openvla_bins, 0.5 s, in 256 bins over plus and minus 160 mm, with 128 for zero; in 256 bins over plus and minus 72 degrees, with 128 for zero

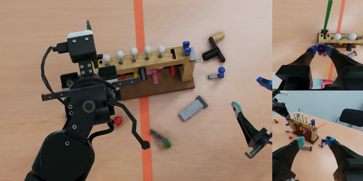R 207 8 795, -66 -68 32, 75 -65 13, 59. L -83 -20 817, -9 -22 97, 98 -18 5, 26. Camera 918, 0 -30 -95

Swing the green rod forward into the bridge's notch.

128 128 128 128 128 128 167 128 129 128 128 127 128 125
